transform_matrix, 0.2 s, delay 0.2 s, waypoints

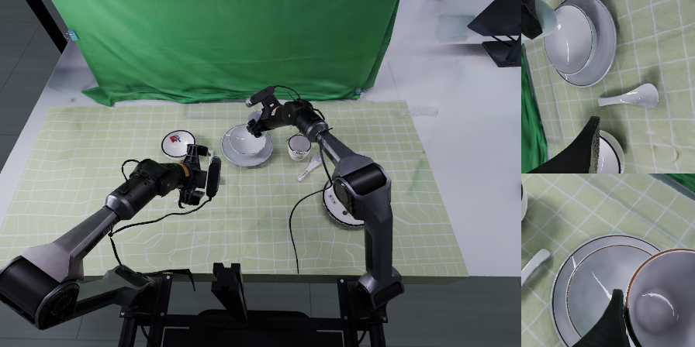R 493 -1 129, 46 43 -78, 67 -75 -2, 71. L 280 147 170, 51 -26 -82, -82 15 -55, 98. Camera -108 4 880, 48 -1 -87, 1 -100 3
right matrix: 0.591 0.666 0.455 0.493 0.507 -0.746 0.432 -0.001 0.627 -0.024 -0.779 0.129; gripper: 0.071
left matrix: -0.264 -0.820 0.507 0.280 -0.955 0.147 -0.259 0.147 0.138 -0.552 -0.822 0.170; gripper: 0.098

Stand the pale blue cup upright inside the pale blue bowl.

right matrix: 0.593 0.649 0.476 0.486 0.497 -0.761 0.417 0.026 0.633 -0.011 -0.774 0.136; gripper: 0.030
left matrix: -0.262 -0.822 0.505 0.280 -0.955 0.147 -0.257 0.147 0.137 -0.550 -0.824 0.171; gripper: 0.099
